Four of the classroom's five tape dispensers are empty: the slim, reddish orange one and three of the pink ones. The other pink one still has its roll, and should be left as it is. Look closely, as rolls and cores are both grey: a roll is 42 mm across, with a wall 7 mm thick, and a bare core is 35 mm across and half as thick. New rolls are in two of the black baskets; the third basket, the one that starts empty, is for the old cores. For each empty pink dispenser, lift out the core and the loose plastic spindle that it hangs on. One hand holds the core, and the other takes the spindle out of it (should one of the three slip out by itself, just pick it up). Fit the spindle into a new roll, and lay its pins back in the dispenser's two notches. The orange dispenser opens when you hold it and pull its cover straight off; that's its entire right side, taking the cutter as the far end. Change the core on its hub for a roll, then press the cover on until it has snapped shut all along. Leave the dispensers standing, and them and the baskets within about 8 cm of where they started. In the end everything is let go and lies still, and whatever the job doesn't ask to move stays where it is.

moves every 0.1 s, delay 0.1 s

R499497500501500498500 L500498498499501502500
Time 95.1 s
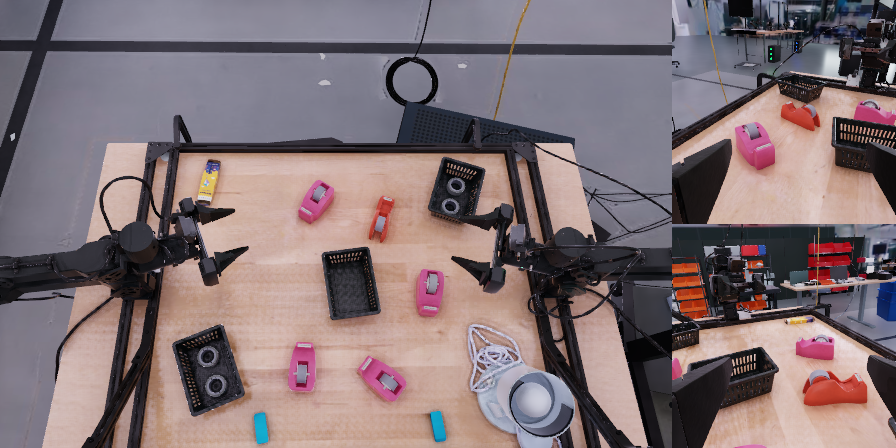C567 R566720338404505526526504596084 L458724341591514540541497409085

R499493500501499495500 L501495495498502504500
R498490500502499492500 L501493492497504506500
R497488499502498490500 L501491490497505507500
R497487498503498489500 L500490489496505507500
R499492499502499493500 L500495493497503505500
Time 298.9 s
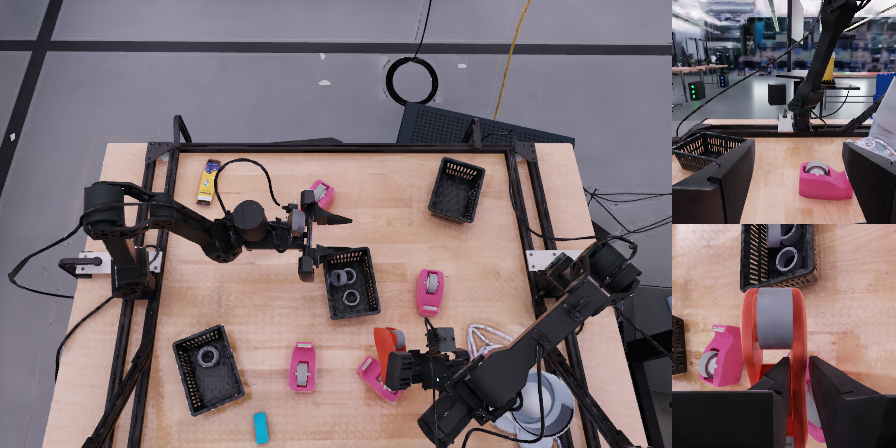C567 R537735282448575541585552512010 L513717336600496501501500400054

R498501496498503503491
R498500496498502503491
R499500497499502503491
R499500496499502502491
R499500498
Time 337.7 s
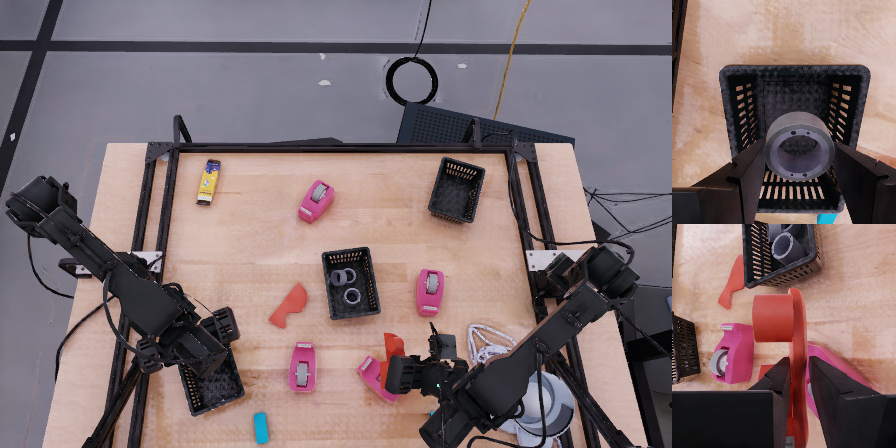C567 R536735280446573541582557506009 L442741282504599491593500538041

L551493485497507484490
L565490484498509479490
L576486486499509476490
L584483489501509473490
L587479494503508472490
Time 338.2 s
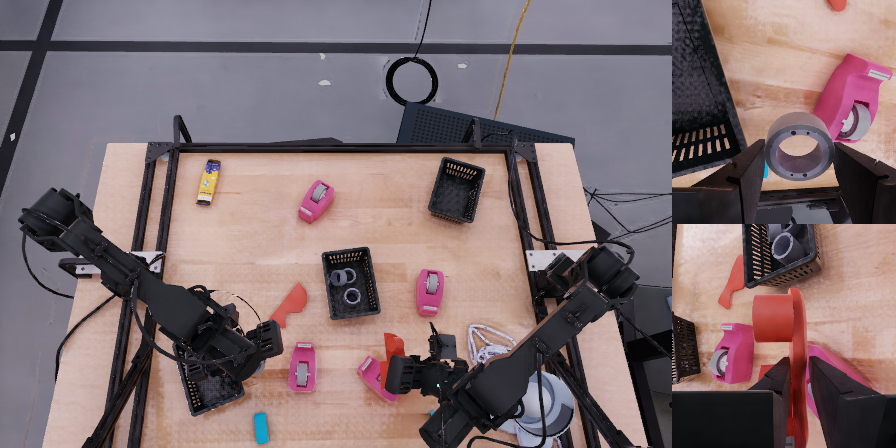C567 R536735280446573541582557506009 L471737276533593485592471525041

L586477501506507472490
L582475507508505472490
L576475513510502474490
L565476515510501478490
L552479515509500482490
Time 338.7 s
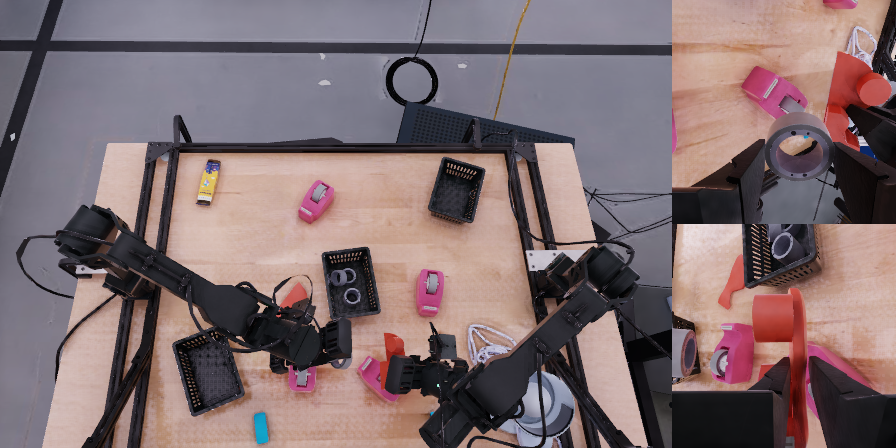C567 R536735280446573541582557506009 L512726279570571490571430509041

L537485513507499487490
L522491509505499492490
L509497504502500497490
L502501501
hold
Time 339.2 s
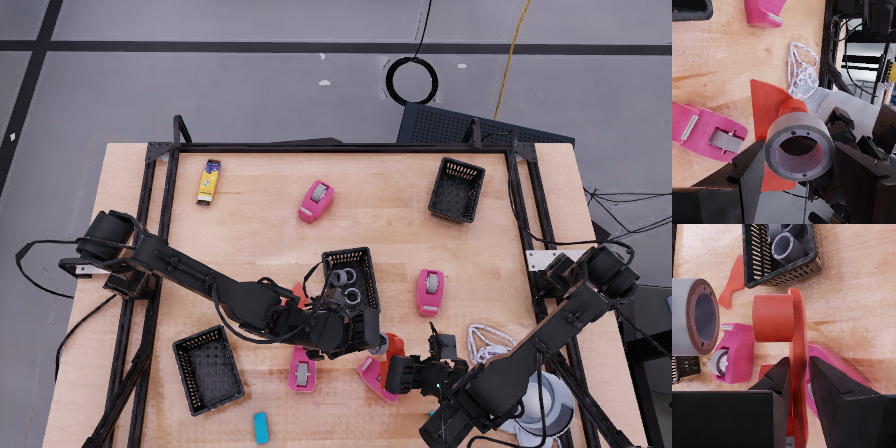C567 R536735280446573541582557506009 L525721284581559496559419502041

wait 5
L501501500
L503503500
L503502500
L503501500
L504502500
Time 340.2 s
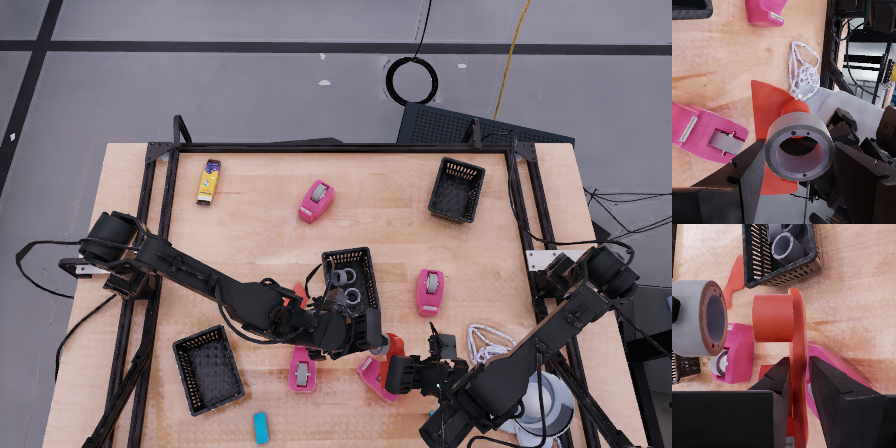C567 R536735280446573541582557506009 L526722284580559496560420503041

L504502500
L504502501500499499490
L504502501
L504503501
L504503500
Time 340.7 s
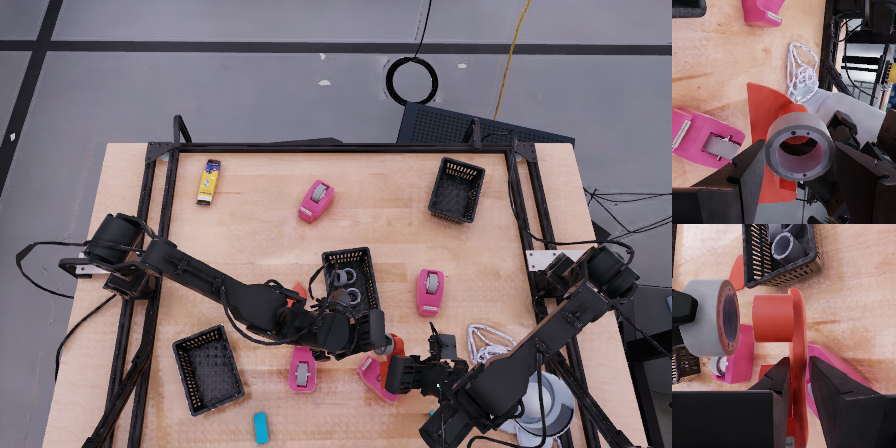C567 R536735280446573541582557506009 L528724284581559497559419503041

L504502501
L503500500
L502500500
L502501500
hold
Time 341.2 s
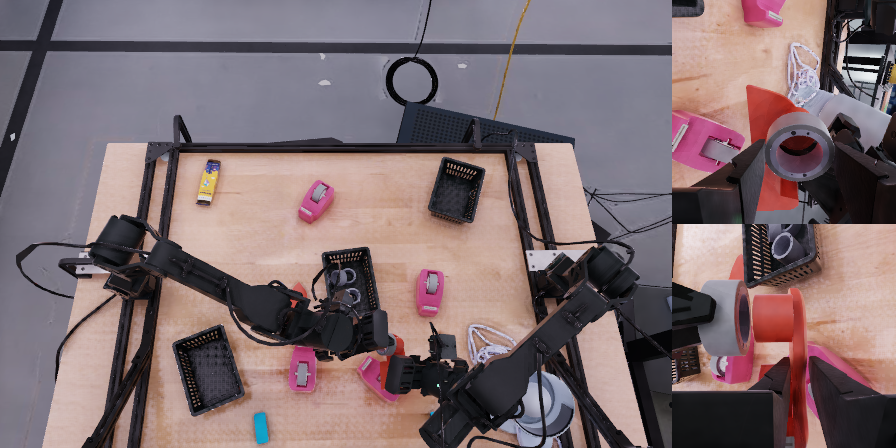C567 R536735280446573541582557506009 L529725284581559497559419503041

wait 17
L502501501
L503502501
L506503500
L508504500
L508504500
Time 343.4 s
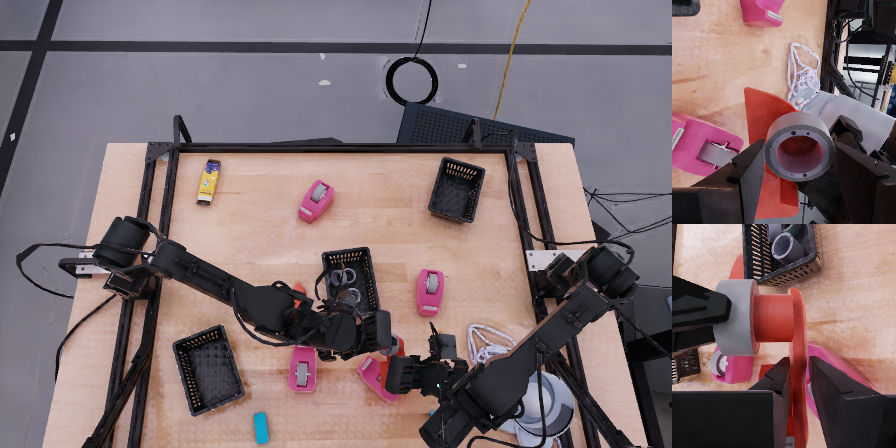C567 R536735280446573541582557506009 L531726284581559497559419503041

L508505501
L506504501
L505503501
L503501500
L502501500
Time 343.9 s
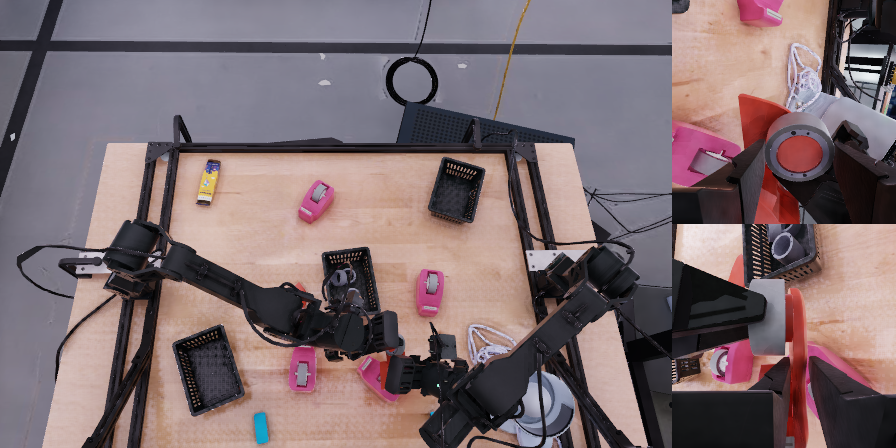C567 R536735280446573541582557506009 L534728284581559497559419503041

hold
hold
L501501501501500501514
L500500500501500501510
L500500500500500500509
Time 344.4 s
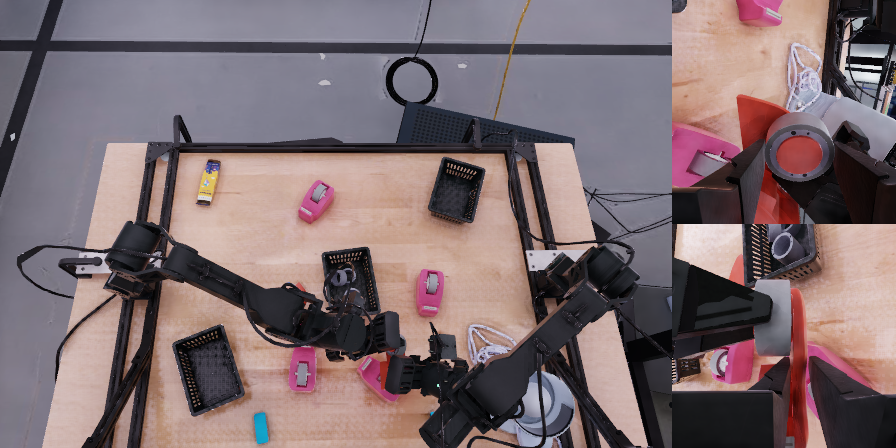C567 R536735280446573541582557506009 L534728284581559497559419502046

hold
hold
hold
L497498500
L495496500
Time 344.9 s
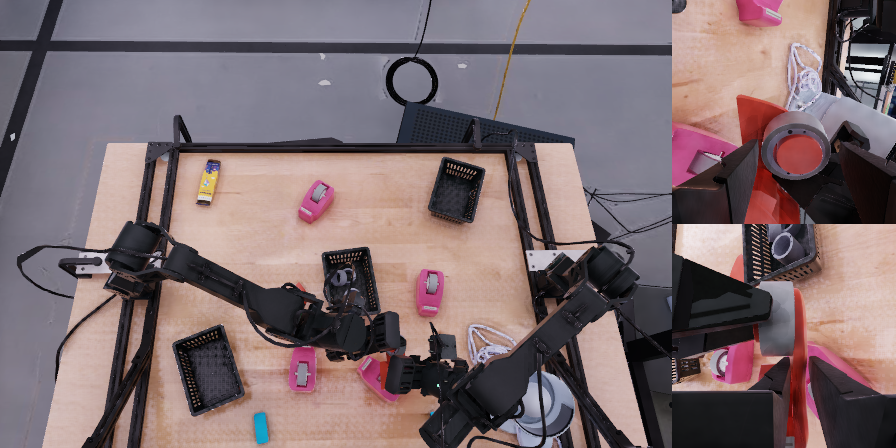C567 R536735280446573541582557506009 L534728284581559497559419502050

L491494500
L488493500
L487492499
L492495500
L493494500
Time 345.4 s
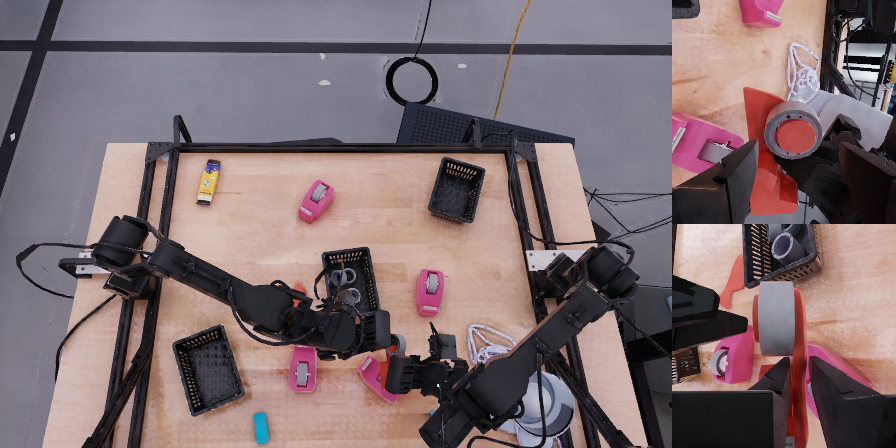C567 R536735280446573541582557506009 L530725284581559497559419502050

L492492500
L491489501
L494489500500499501506
L497489500500500501506
L499492500
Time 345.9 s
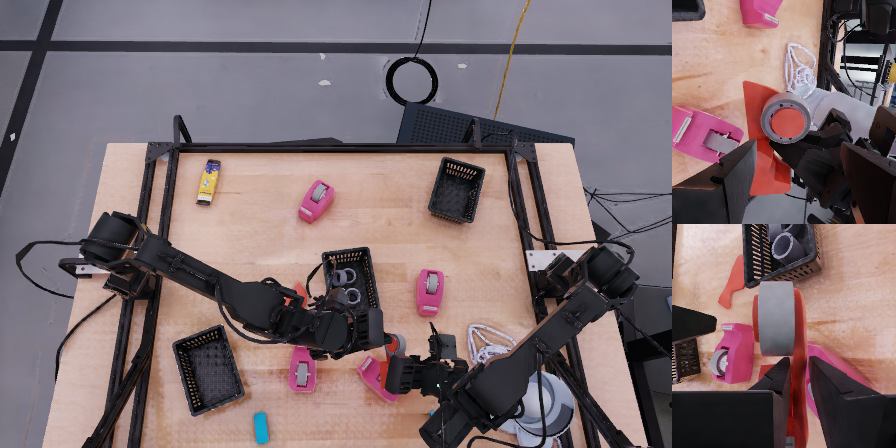C567 R536735280446573541582557506009 L526720284580559497559420502054

L499498500
hold
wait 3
L500501502501500501500
L497507506504501504500
L492514512508504508500
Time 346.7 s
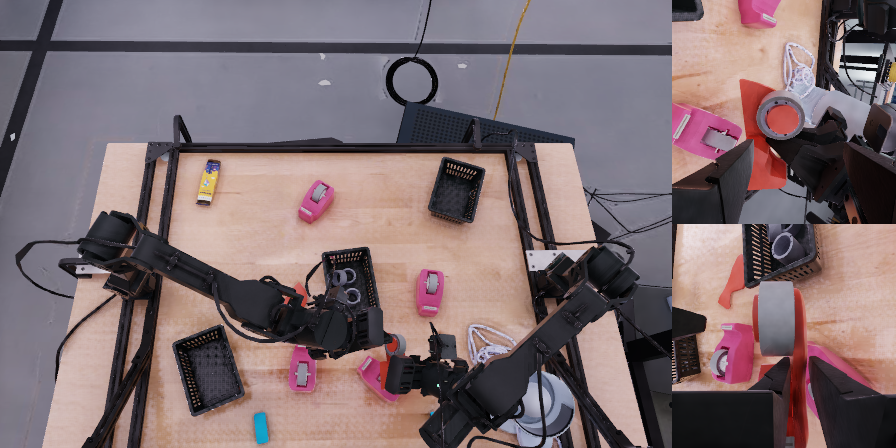C567 R536735280446573541582557506009 L526719284580560497560420501056

L487521518512506513500
L482524522514509517500
L476527525514511521500
L470527528514512523500
L465525528513513525500
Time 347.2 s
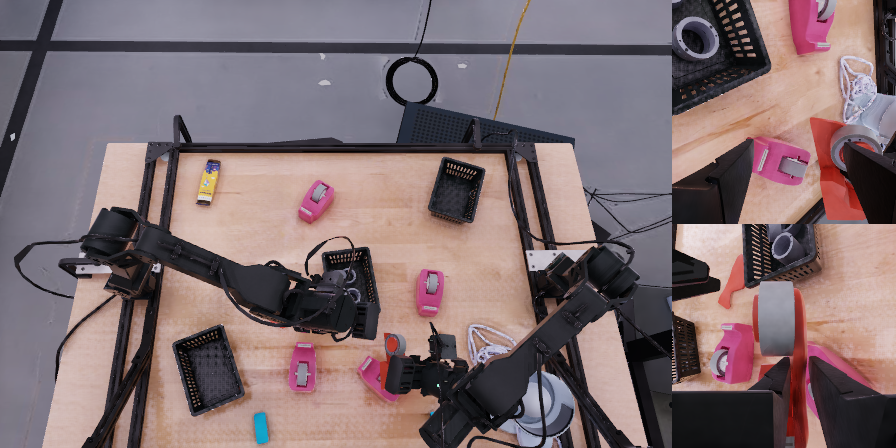C567 R536735280446573541582557506009 L517730295560580501578442477056

L460522527511514525500
L458517526508515525500
L457513524505514525500
L458507520503513523500
L462504516501511520500
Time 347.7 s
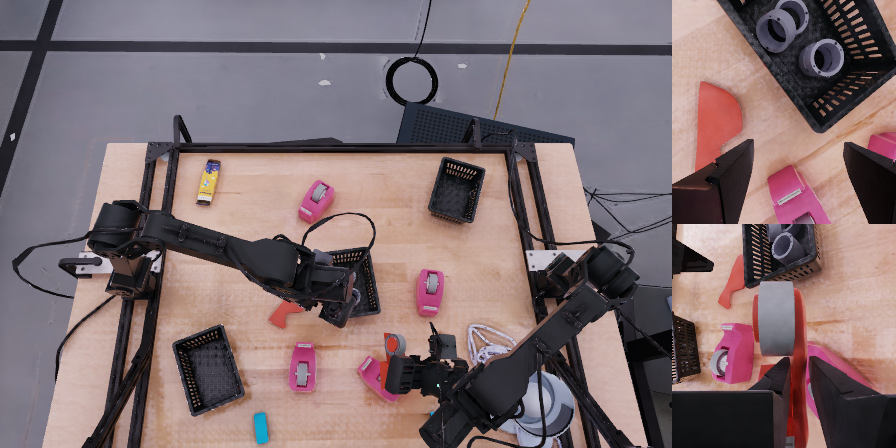C567 R536735280446573541582557506009 L496738307521598503586484451056

L468501512500509516500
L476499508499507512500
L486498504499504507500
L495499501500502503500
hold
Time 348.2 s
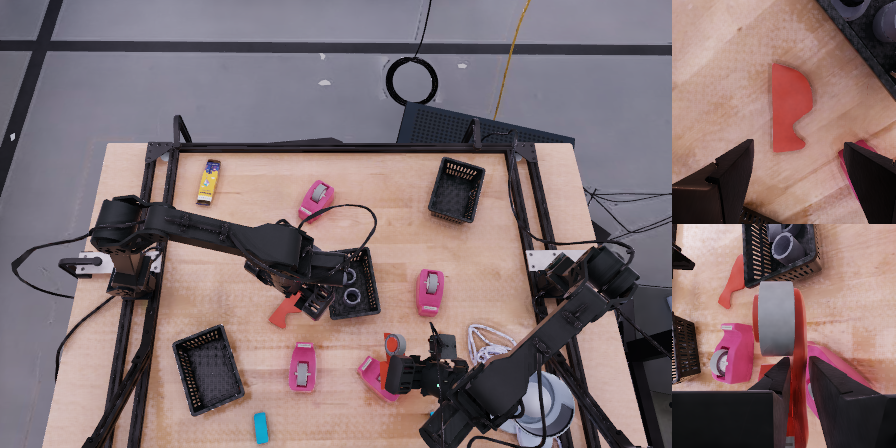C567 R536735280446573541582557506009 L483738312499600501581501441056

hold
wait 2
L500504500
L500509500
L499514500
L500515501
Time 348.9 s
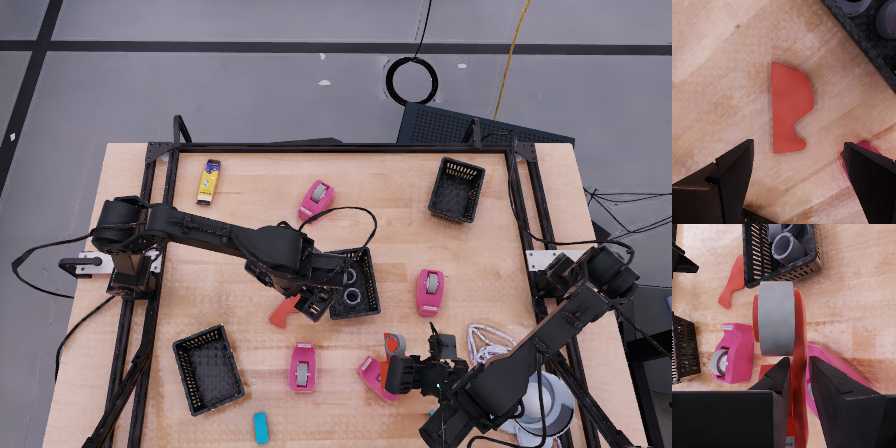C567 R536735280446573541582557506009 L483740312499600501580502441056

L500515500
L500515500
L500511500
L500512500
L500513500
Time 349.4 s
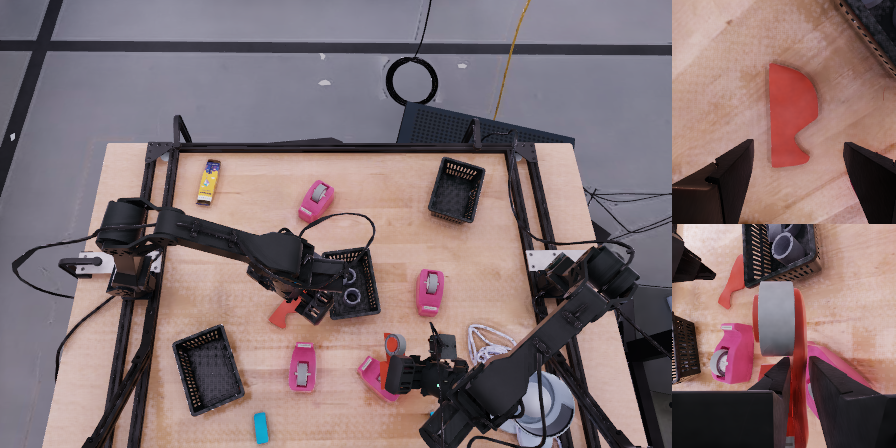C567 R536735280446573541582557506009 L483747312499600501580502441056

L499516500
L500515500
L500513500
L499513499
L499514499
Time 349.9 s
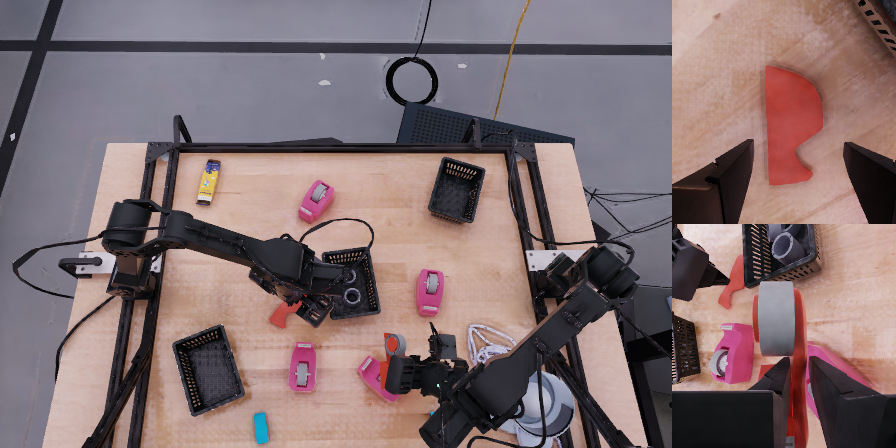C567 R536735280446573541582557506009 L483753312499600501580502441056

L500514500
L500512500
L500511500
L500510500
L500509500
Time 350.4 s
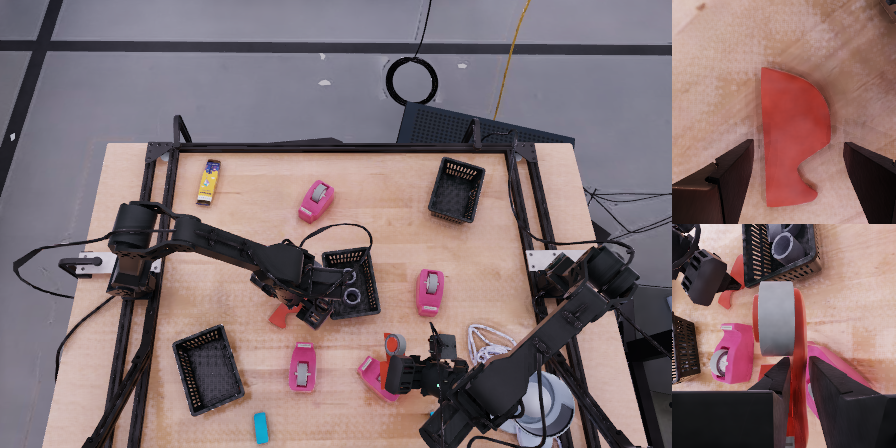C567 R536735280446573541582557506009 L483759312499600501580502441056

L499508500
L499506500
L499504500
L499502500
hold
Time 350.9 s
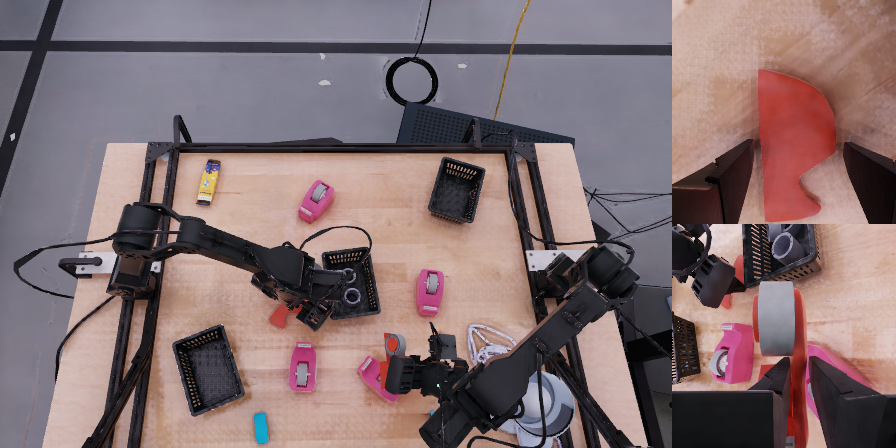C567 R536735280446573541582557506009 L483762312499600501580502441056

hold
L500500500499500500460
L500501499499500500460
L500501500500500500460
L500501500500500500460
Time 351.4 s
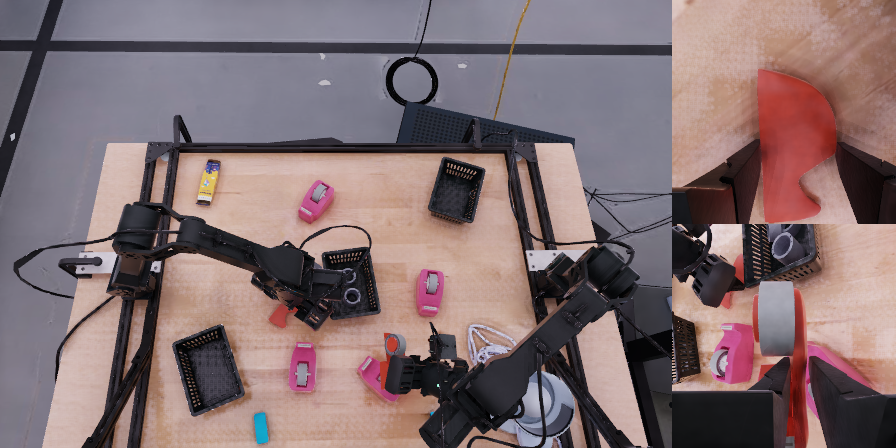C567 R536735280446573541582557506009 L483762312499600501581501441046

L499500500500500500460
L499495500
L499491500
L500487499
L500485500
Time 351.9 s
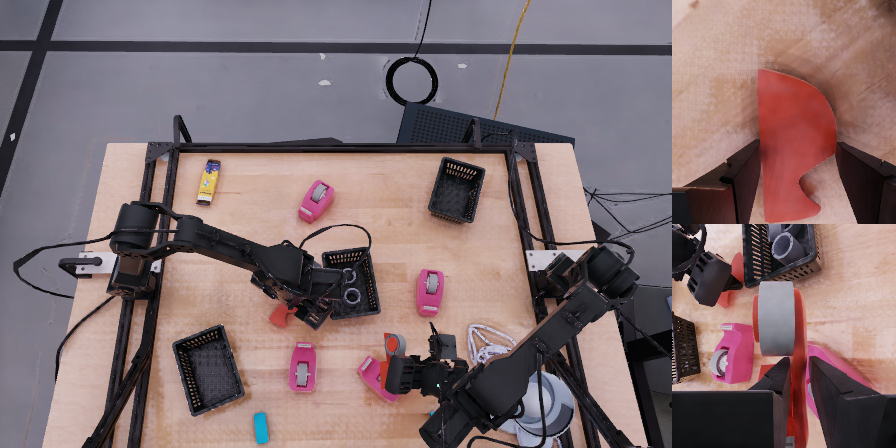C567 R536735280446573541582557506009 L483760312499600501581501441046

L501484500
L500484500
L500489500
L500489500
L500487501
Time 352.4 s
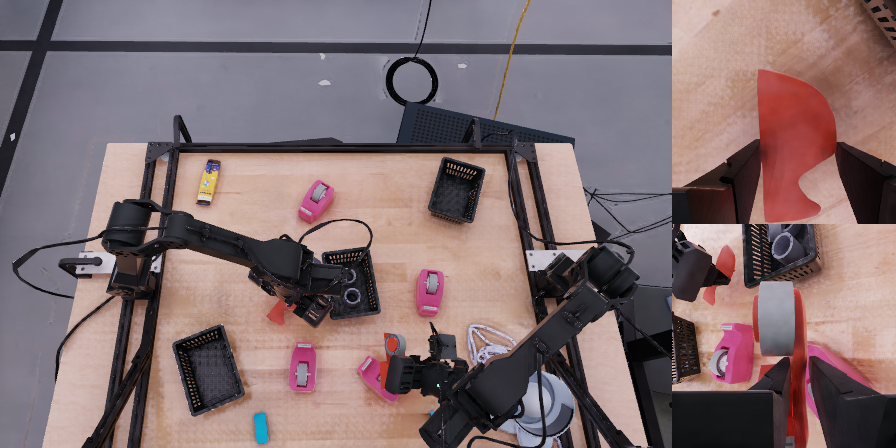C567 R536735280446573541582557506009 L483754312499600501581501441046

L500484500
L500484500
L500484500
L501487499
L500488500
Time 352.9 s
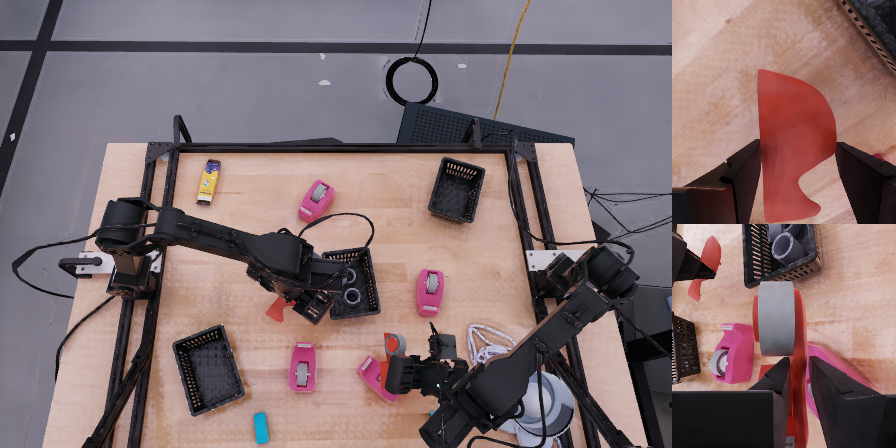C567 R536735280446573541582557506009 L483746312499600501581501441046

L500487500
L500484500
L500485500
L500484500
L500488500
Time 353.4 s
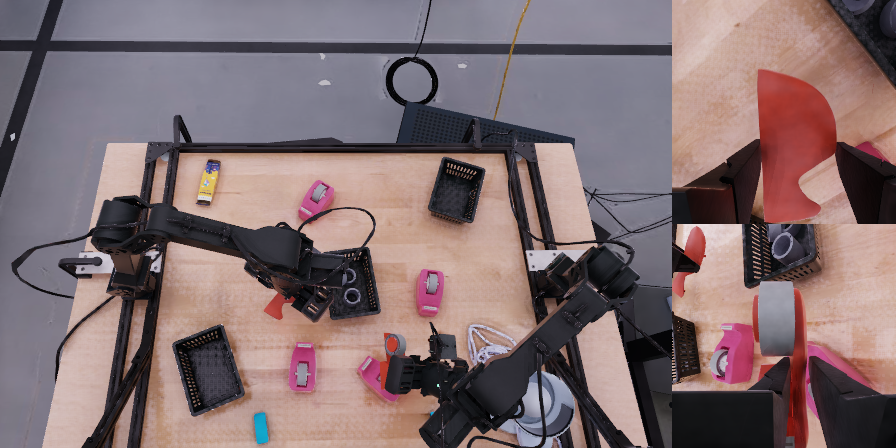C567 R536735280446573541582557506009 L483740312499600501581501441046

L500488500
L500487500
L500484500
L500484500
L500490500
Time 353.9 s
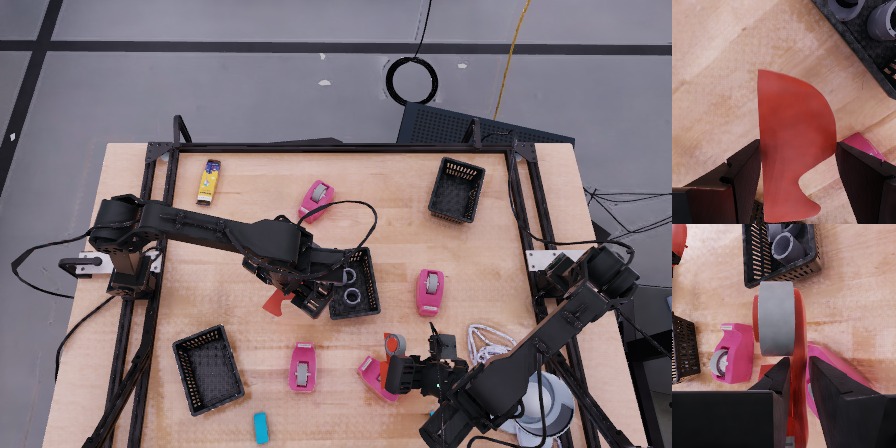C567 R536735280446573541582557506009 L483733312499600501581501441046

L500492500
L500492500
L500494500
L500498500
hold
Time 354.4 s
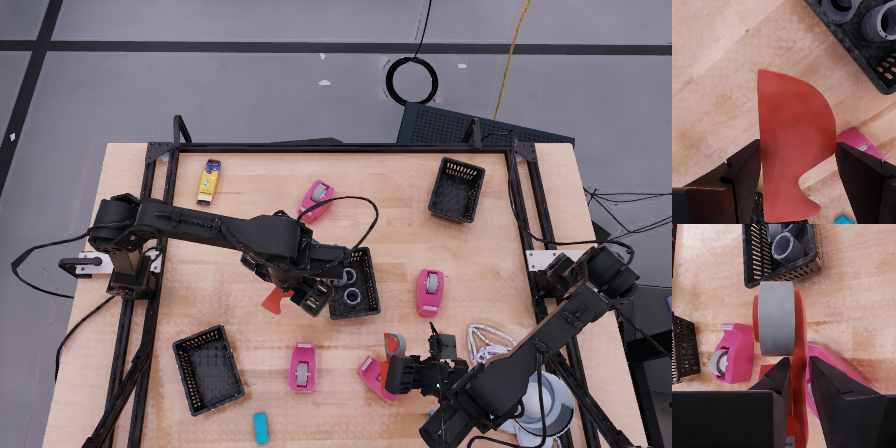C567 R536735280446573541582557506009 L483729312499600501581501441046

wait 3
L502500499
L507502498501498497490
L514504495502496493490
L521506492503494490490
L527507488502493487490
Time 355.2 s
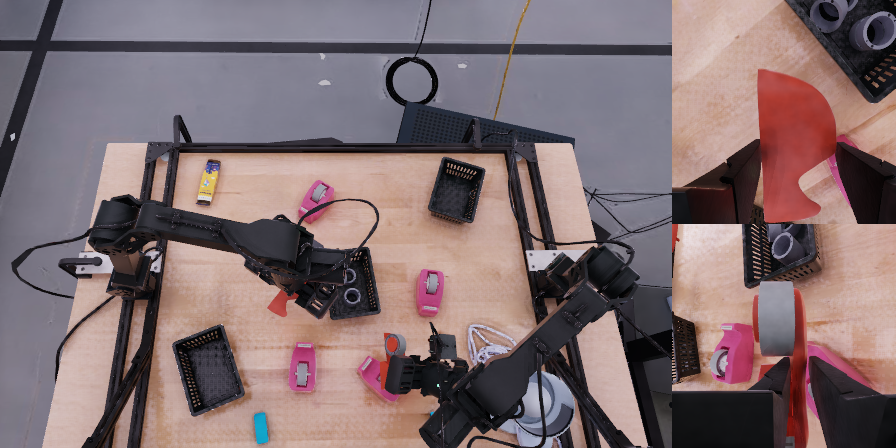C567 R536735280446573541582557506009 L487731311505600503582497443046

L531506485501491484490
L534504482501489481490
L536502479499488480490
L535499476497488478490
L534497474495487478490
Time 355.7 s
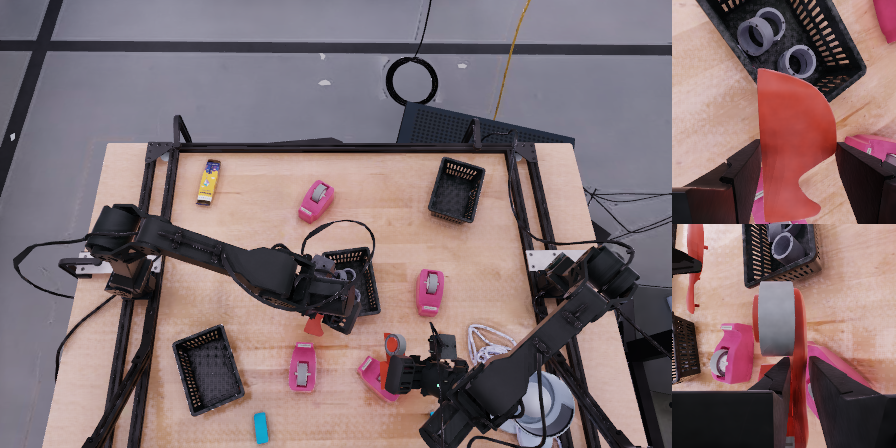C567 R536735280446573541582557506009 L503733302534594508586472458046

L531493472493487478490
L527490470490488478490
L523489471489489479490
L519487473488489480490
L515487475488491482490
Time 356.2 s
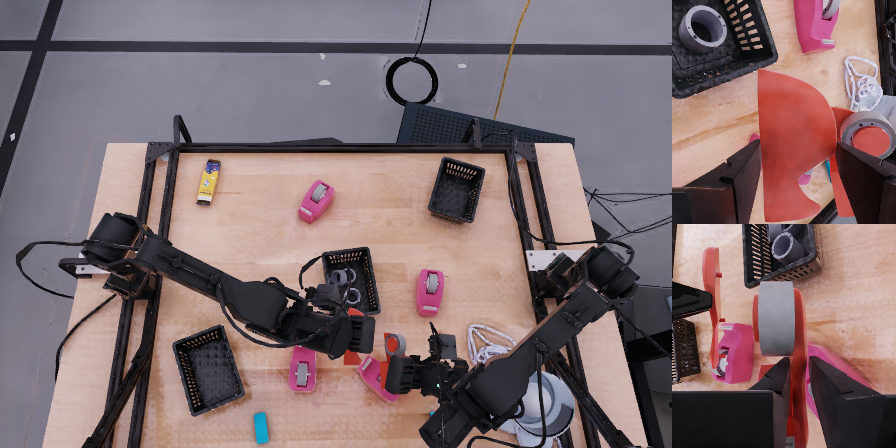C567 R536735280446573541582557506009 L518730288566575508575436482046

L511488478488492485490
L507489482489494488490
L505492487492495491490
L503495492495497495490
L501498497
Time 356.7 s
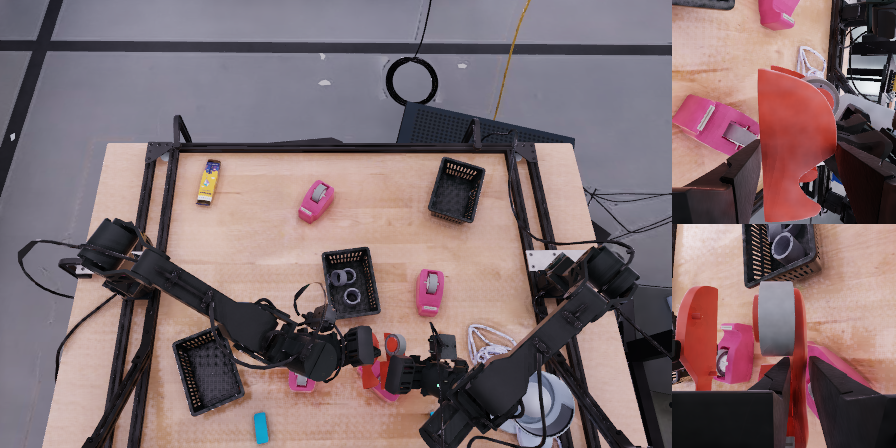C567 R536735280446573541582557506009 L522725279580559505559420502046

hold
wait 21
L502501501
L504503501
L503503500
L503503499
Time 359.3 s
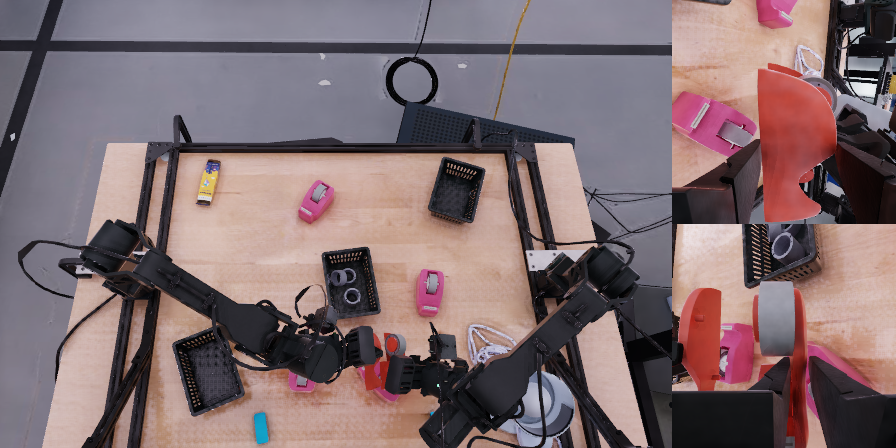C567 R536735280446573541582557506009 L523725279581559506559419504046

L503503499501501500490
L504503500
L504503500
L504504501
L504503500
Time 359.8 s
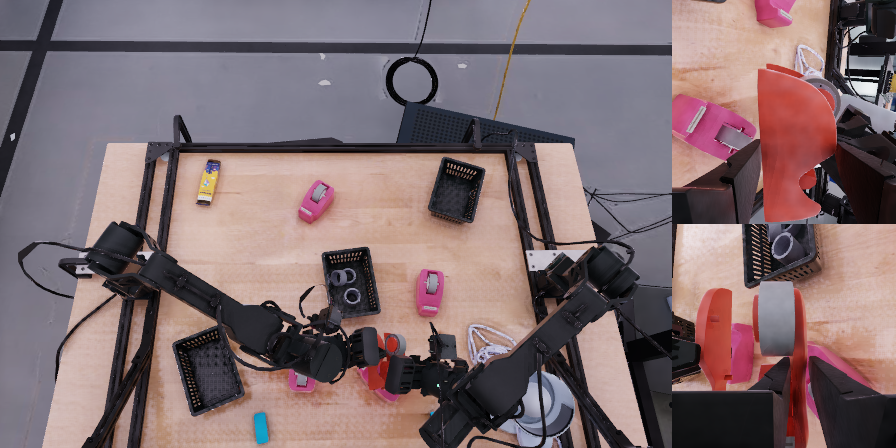C567 R536735280446573541582557506009 L525726279581559505559419502046

L504502499
L504503500
L504504500
L503503500
L503501500
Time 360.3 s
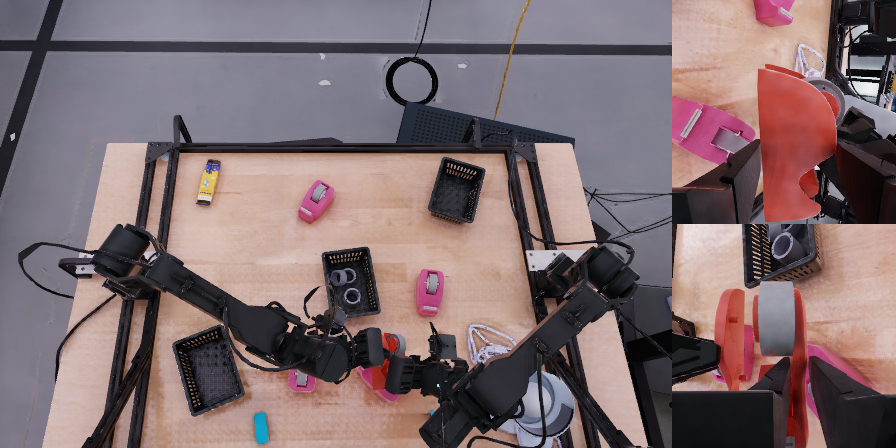C567 R536735280446573541582557506009 L527728279581559505559419502046

L502503500
L501502500
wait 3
L501501500
L502501500
L503502500500500501490
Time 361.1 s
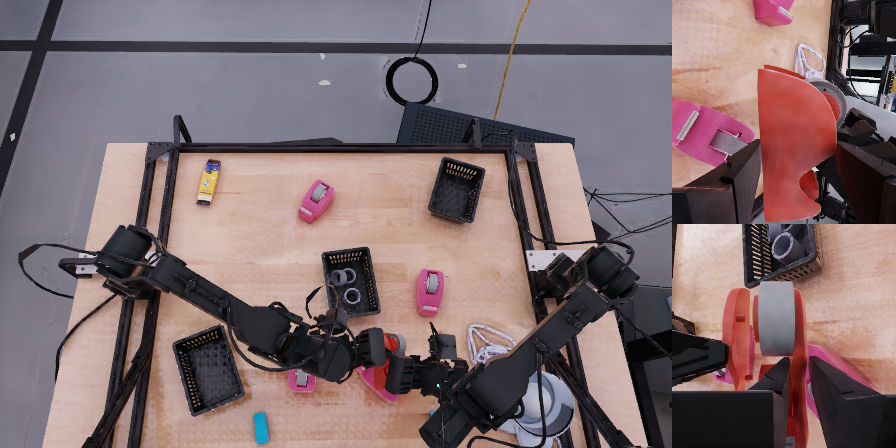C567 R536735280446573541582557506009 L528728279581559505559419502046

L504503499
L503503500
L502503500
L503503500
L503502501
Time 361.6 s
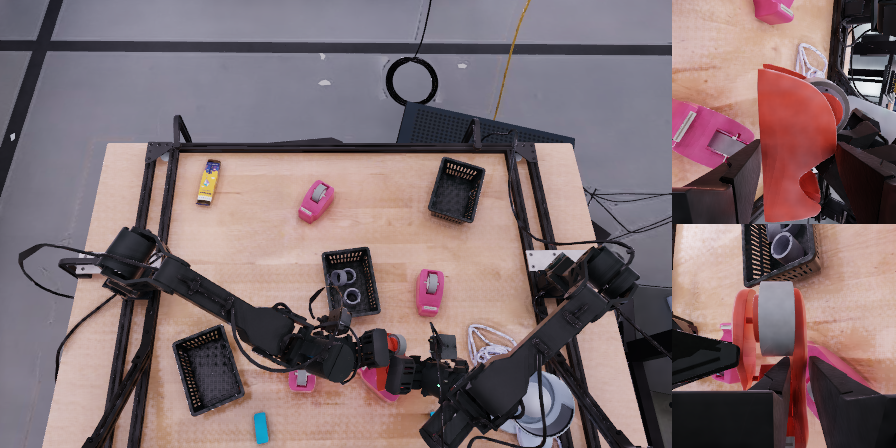C567 R537735279446574541582557507009 L529729279580559505559420502046

L503502500
L503502500
L503502501
L502502500
L501502500
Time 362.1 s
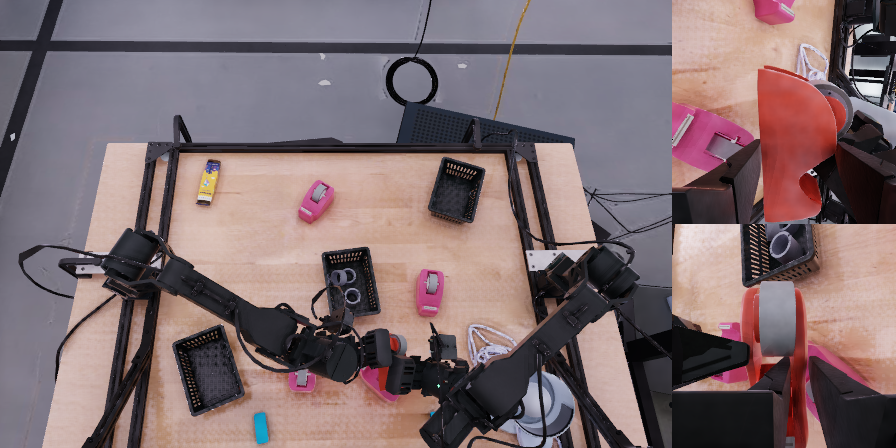C567 R537735279446574541582557507009 L530730279580560505560420502046

hold
hold
hold
L500500500
L499499499
L499499500
L498499500
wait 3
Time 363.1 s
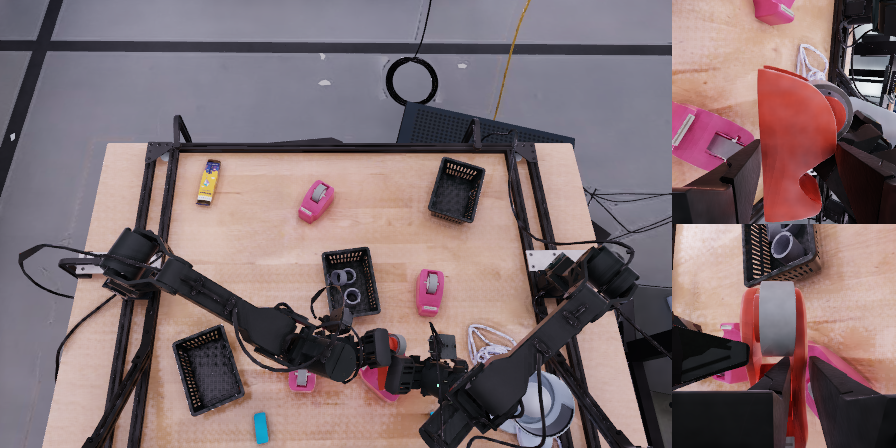C567 R536735280446573541582557506009 L530730279580559505559420502046

hold
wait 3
L500500500500500500514
L500500499500499500512
L500501500500500501510
hold
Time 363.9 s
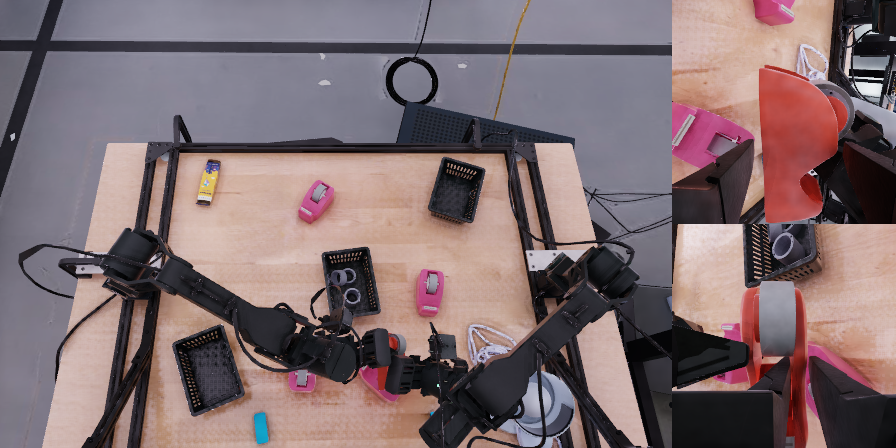C567 R536735280446573541582557506009 L530730279580560506560420502056

hold
hold
L497497501
L494495499
L490493499500500500510
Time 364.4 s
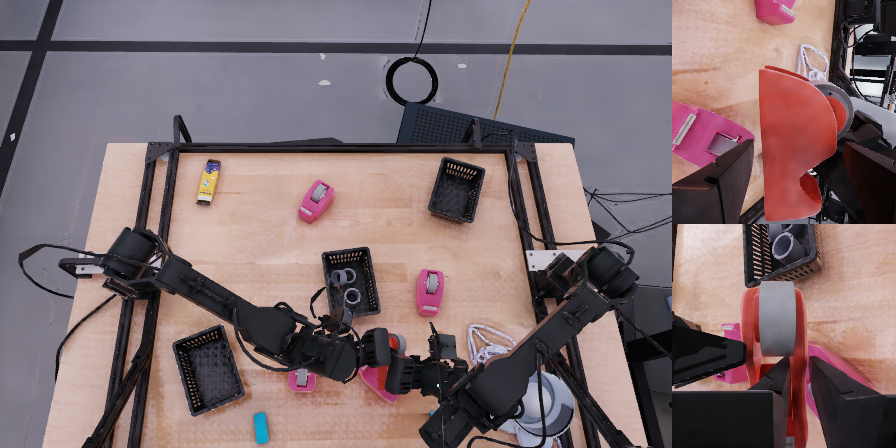C567 R536735280446573541582557506009 L529729279580560505560420502056

L488492500500500500510
L487492500500500500506
L488492500
L491495499
L491494499500500500519
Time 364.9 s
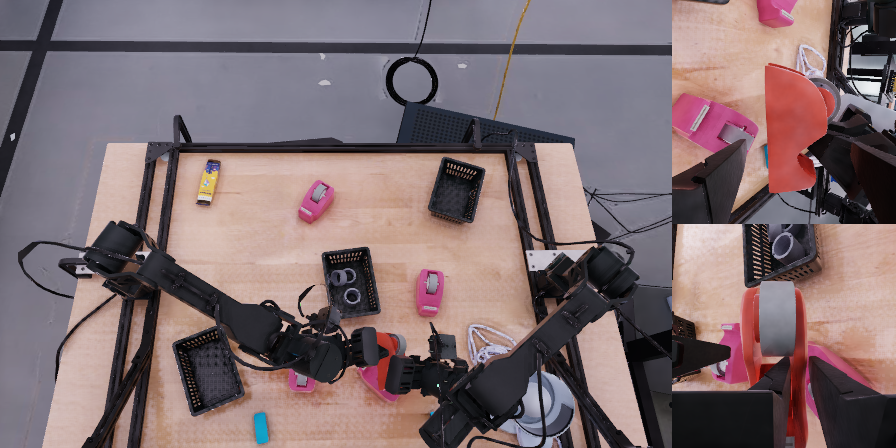C567 R536735280446573541582557506009 L524725279580560505560420502066

L489493500500500500519
L493495500500500500511
L498499500
hold
hold
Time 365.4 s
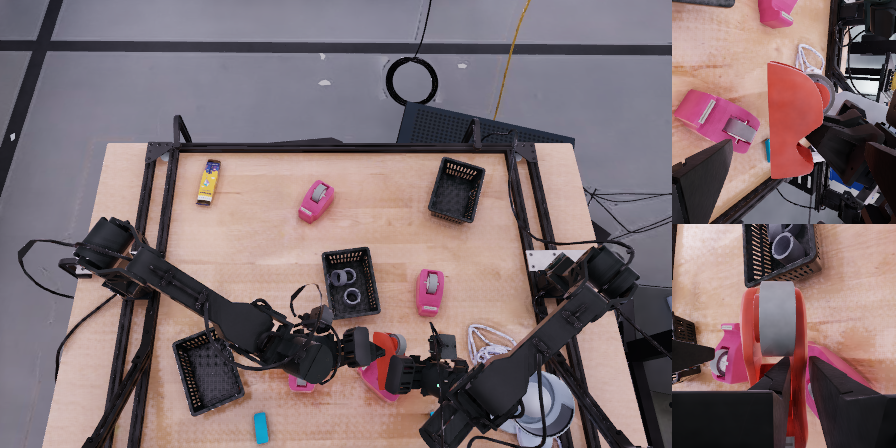C567 R536735280446573541582557506009 L521723278580560505560420502084

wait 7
R503500509499502499491
R506500516497504497491
R509501526495507494491
R511501533494509492491
R510501527495507494491
R510502527494508493491
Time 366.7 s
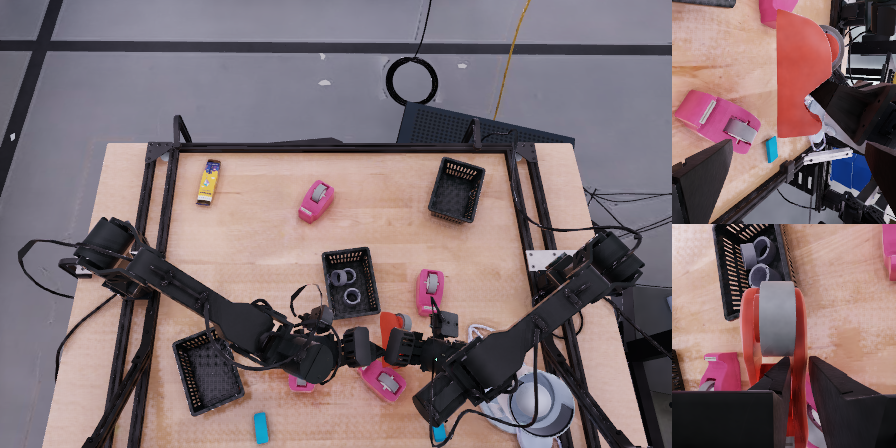C567 R540735290456580541586550494009 L521723278580560505560420502084

R511503530492510492491
R508502526493509494491
R508502525492510494491
R510502530490512492491
R507502522493509495491
